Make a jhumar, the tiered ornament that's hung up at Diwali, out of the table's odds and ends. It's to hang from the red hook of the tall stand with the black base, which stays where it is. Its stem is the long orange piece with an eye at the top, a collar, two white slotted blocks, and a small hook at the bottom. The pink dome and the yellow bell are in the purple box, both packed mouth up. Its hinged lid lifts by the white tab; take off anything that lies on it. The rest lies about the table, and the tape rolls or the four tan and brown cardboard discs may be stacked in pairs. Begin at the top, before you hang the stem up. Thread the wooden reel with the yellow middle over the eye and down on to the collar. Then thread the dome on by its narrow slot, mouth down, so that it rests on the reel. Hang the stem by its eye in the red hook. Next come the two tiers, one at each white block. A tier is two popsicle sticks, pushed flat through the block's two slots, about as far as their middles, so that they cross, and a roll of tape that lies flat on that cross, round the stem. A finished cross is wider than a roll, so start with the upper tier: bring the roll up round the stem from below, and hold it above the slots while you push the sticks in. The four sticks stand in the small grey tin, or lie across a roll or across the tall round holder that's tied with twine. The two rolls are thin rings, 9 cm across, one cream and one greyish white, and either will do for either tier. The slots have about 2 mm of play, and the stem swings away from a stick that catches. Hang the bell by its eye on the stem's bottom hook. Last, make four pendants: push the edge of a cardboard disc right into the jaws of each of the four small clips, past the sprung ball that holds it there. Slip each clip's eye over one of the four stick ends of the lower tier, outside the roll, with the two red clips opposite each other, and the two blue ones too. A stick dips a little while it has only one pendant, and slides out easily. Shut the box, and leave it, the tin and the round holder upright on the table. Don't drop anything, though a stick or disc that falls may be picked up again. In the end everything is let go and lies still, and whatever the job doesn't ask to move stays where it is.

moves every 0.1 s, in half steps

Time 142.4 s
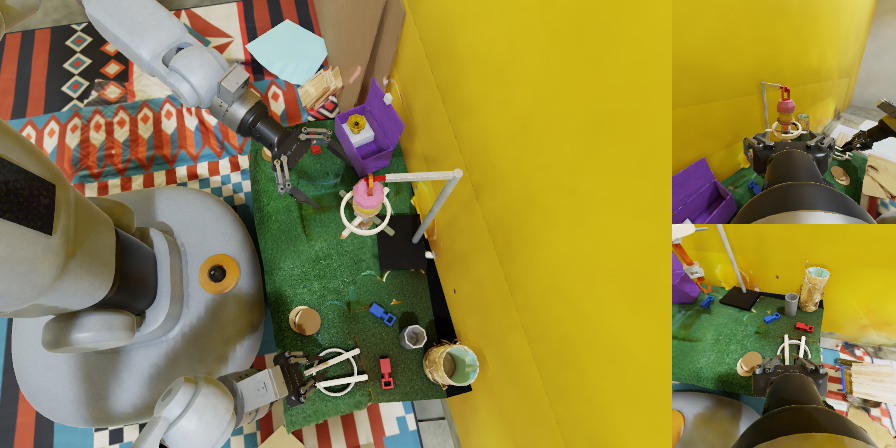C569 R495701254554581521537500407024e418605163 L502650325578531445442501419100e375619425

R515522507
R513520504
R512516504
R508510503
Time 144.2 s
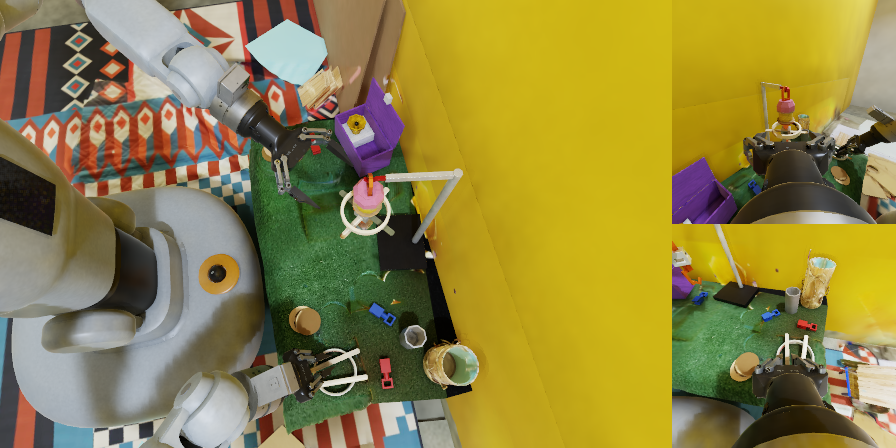C569 R498708255554581522537500407018e420610165 L502650325578531445442501419100e375619425

R500500500500500500494
R500500500500500500494
R500500500500500500495
R500500500500500500495
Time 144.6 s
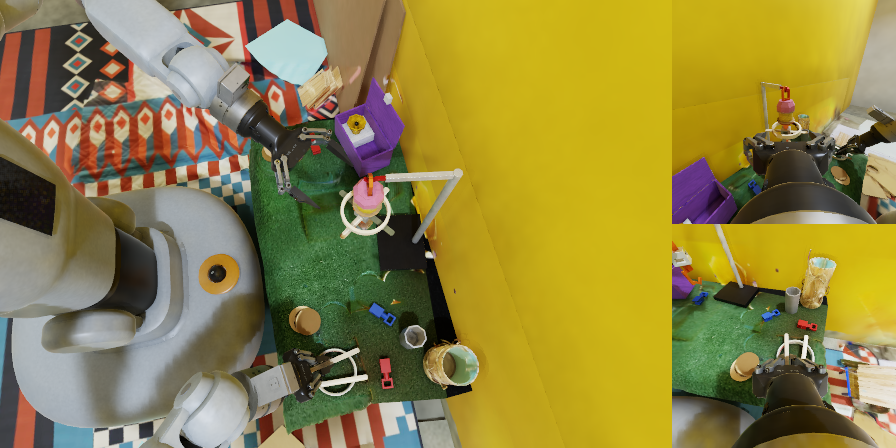C569 R498708256554581522537500407011e420610165 L502650325578531445442501419100e375619425

R500500500500500500495
R500500500500500500495
R500500500500500500495
R500500500500500500495
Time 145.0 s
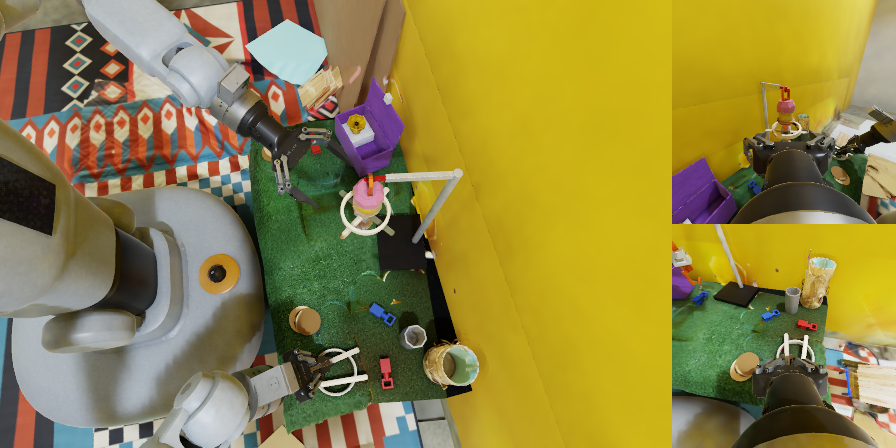C569 R498708256554581522537500407009e420610165 L502650325578531445442501419100e375619425

R500500500500500500507
hold
hold
hold
R500488500
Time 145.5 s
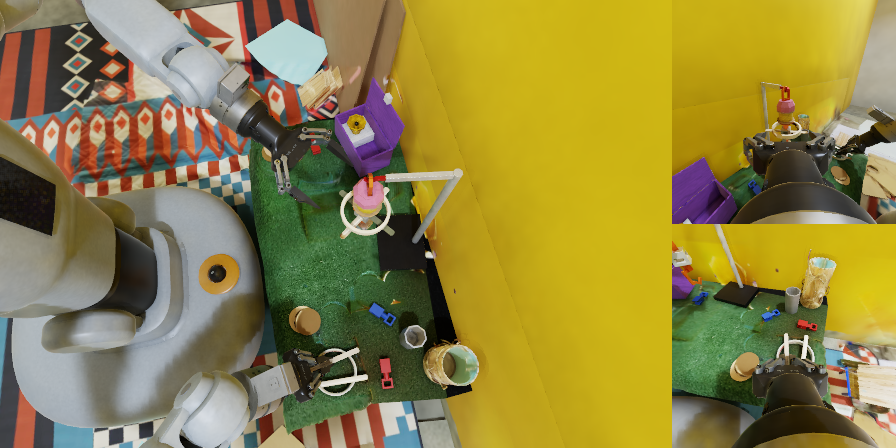C569 R497708255554581522537500407009e420610165 L502650325578531445442501419100e375619425

R500474500
R508450501
R517432505
R551430523505494497500
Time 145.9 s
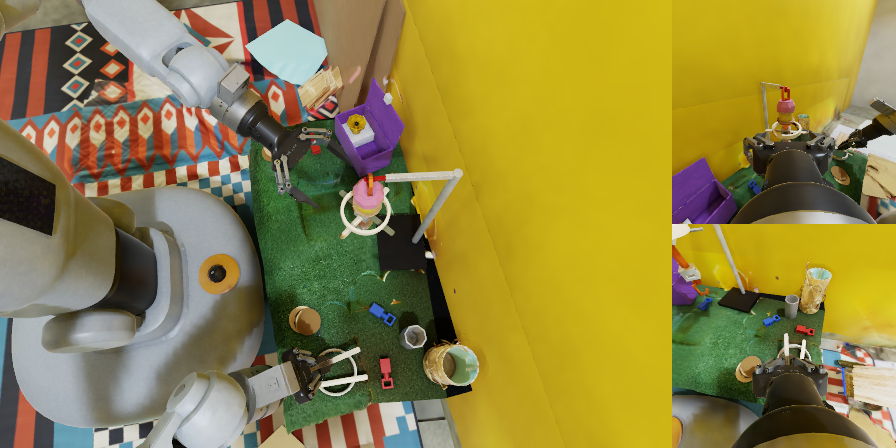C569 R499699256553582522538501408009e420607164 L502650325578531445442501419100e375619425

R577436535507490497500
R597442539506488499500
R601444541506488499500
R605446540505486497500
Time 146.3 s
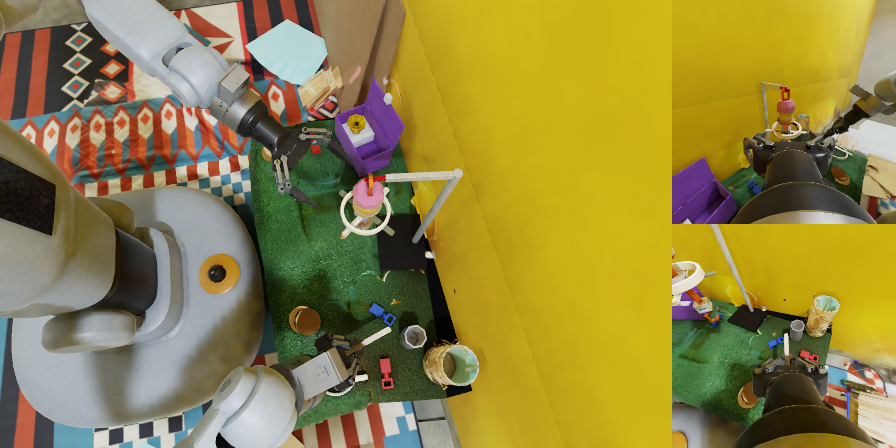C569 R515690265549582530548504412009e428609168 L502650325578531445442501419100e375619425

R602450543504484499500
R606452534502482498500
R608454524499478496500
R587484488491480494500
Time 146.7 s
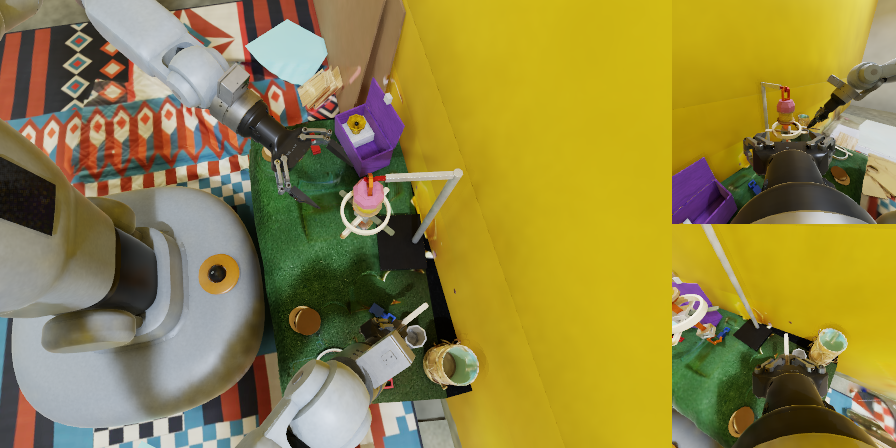C569 R533682272544581539561505421009e442605174 L502650325578531445442501419100e375619425

R561512464487482494500
R525532472490492498500
R508532489e515482507
R501516504e512482504
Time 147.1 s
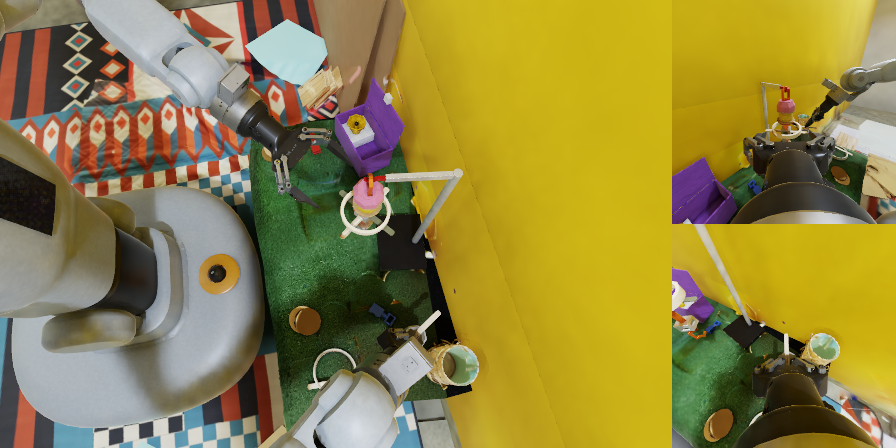C569 R538688268543582537565500424009e446601176 L502650325578531445442501419100e375619425

R503506496
R504496501
hold
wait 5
R500510498
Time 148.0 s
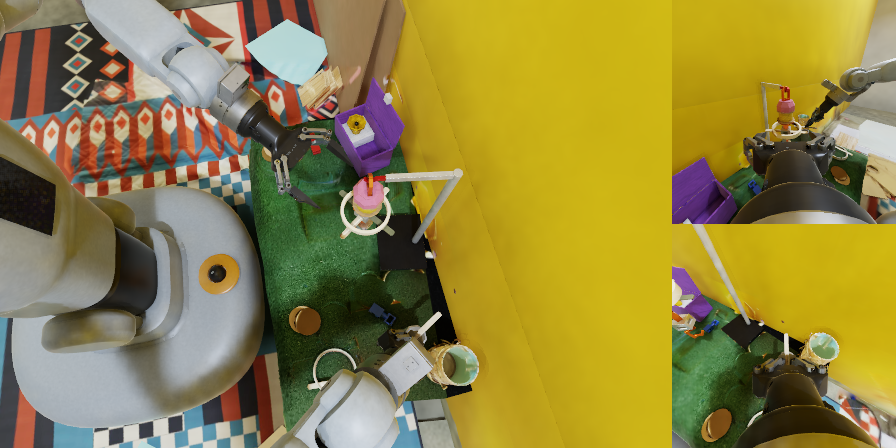C569 R539688267543582537565500424009e447600176 L502650325578531445442501419100e375619425

R500520498
R499522496500502502500
R497520495e511484506
R501518496e513478504
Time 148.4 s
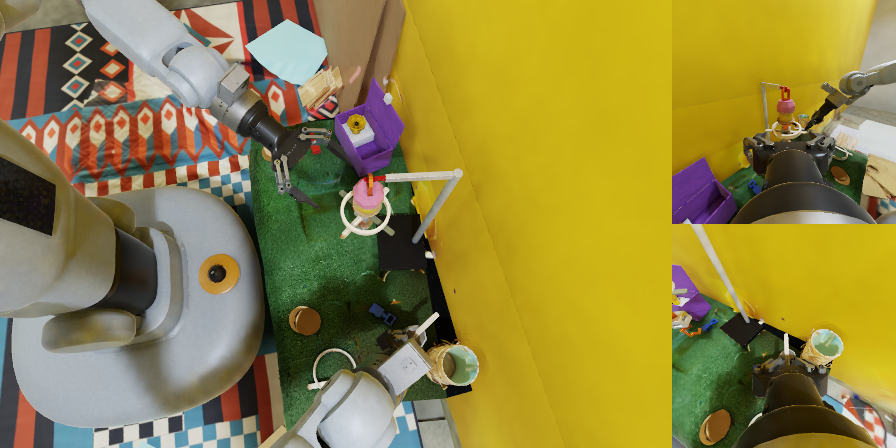C569 R539691267543582537564501423009e448599177 L502650325578531445442501419100e375619425

R503514494
R503510496
R500510498
R500514498e511486506
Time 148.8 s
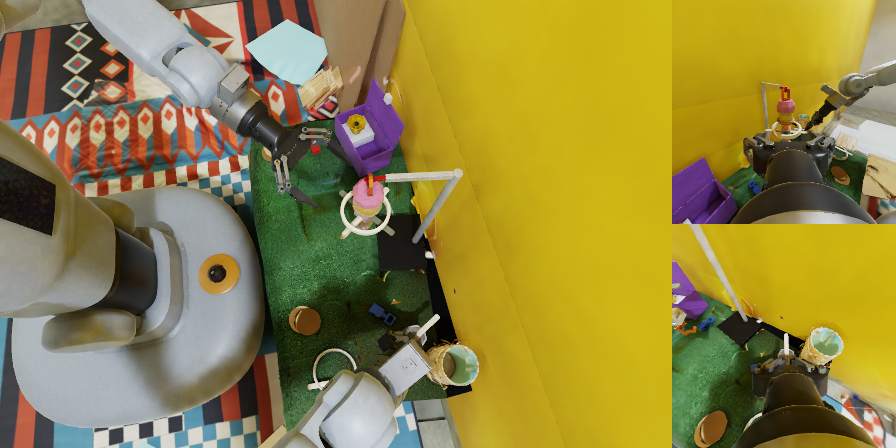C569 R539693267543582537564500423009e449598177 L502650325578531445442501419100e375619425

R498512498e513480506
R501504496
R501502496
hold
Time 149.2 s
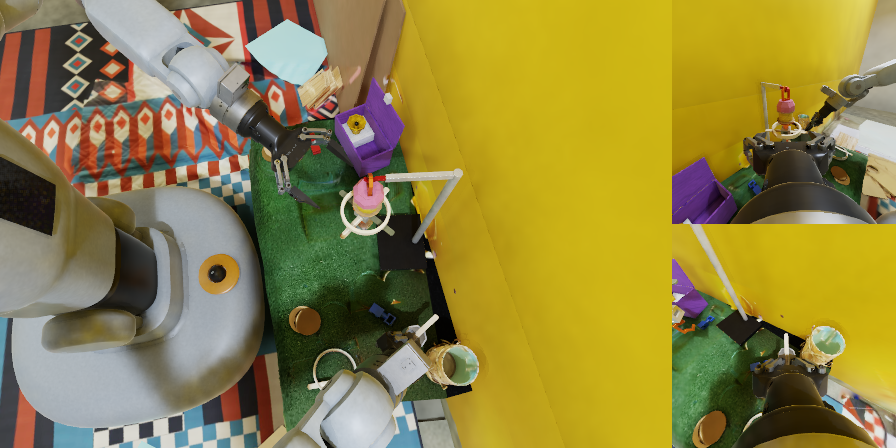C569 R539694267543582536564500423009e450595178 L502650325578531445442501419100e375619425

hold
R500502498500502500514
R500502500500502500512
R498500500500500500508
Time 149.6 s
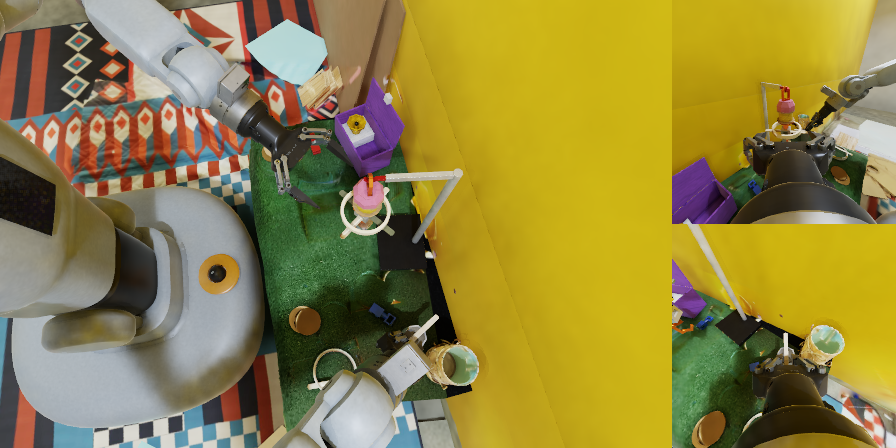C569 R539695267544583536564500423020e450595178 L502650325578531445442501419100e375619425

hold
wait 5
R497490495
R491480492
R478462484500502500500
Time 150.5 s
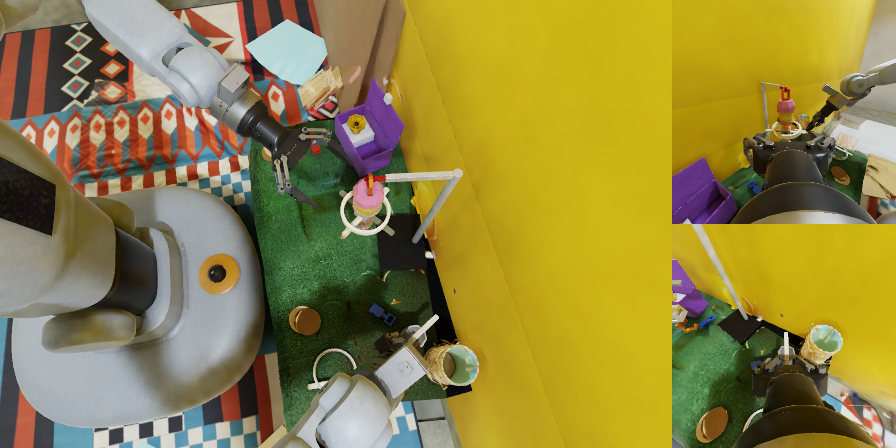C569 R537692265543583536564500423020e448594176 L502650325578531445442501419100e375619425

R467446480500506498500
R443450478503518492500e444474456
R418460480506526489500e433480454
R394494476505528495500
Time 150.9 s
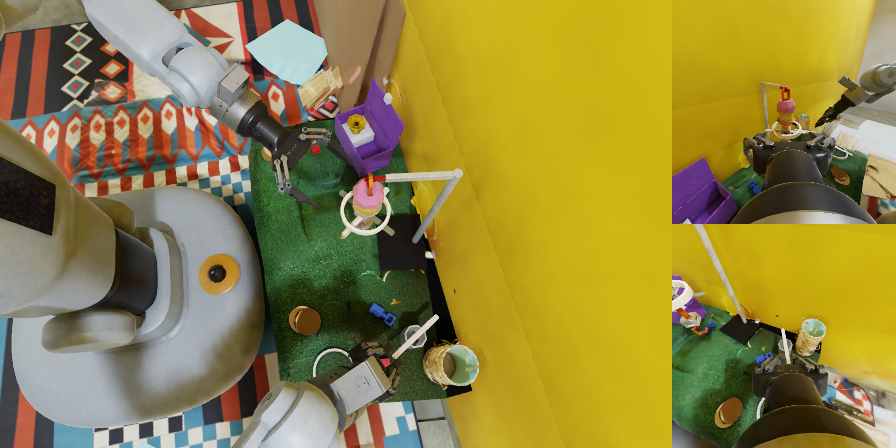C569 R526683259554579530550498414020e437590168 L502650325578531445442501419100e375619425

R393516470504530499500
R394536464502530502500
R399542463501530506500
R403552463501528508500
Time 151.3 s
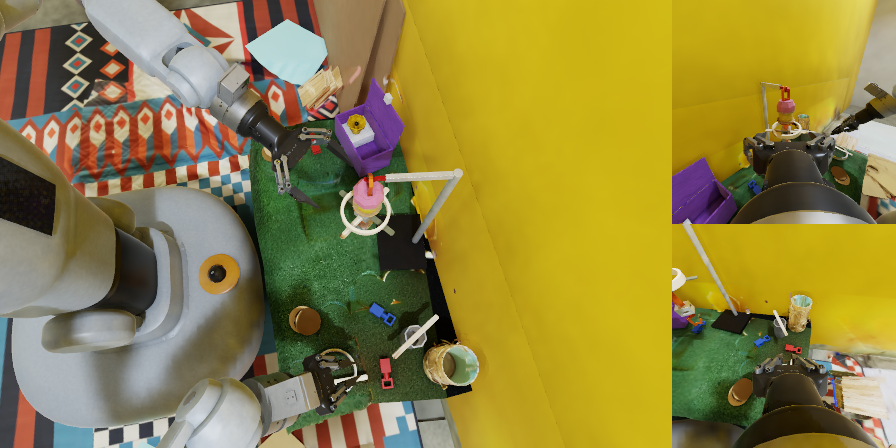C569 R508689251560578518529500404020e428591164 L502650325578531445442501419100e375619425

R409558460499526508500
R426552467499520508500
R443540478499514508500e486518498
R471520489499506504500e488514498
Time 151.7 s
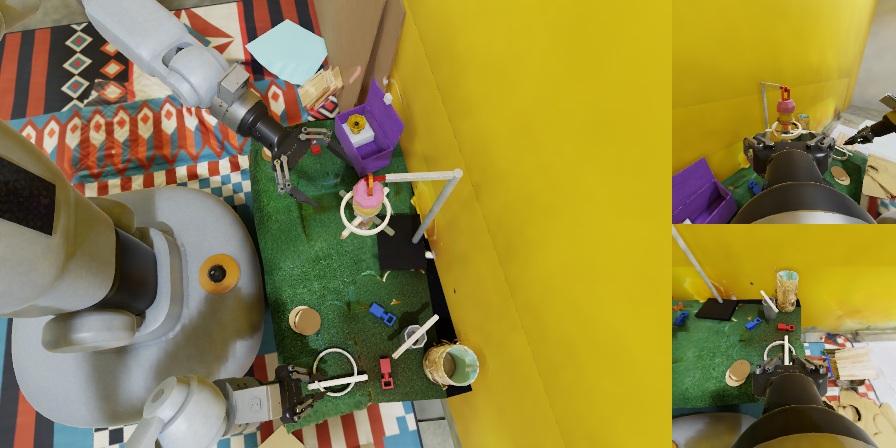C569 R495697245558581509516500401020e426593163 L502650325578531445442501419100e375619425

R488508498
hold
hold
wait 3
R514516502
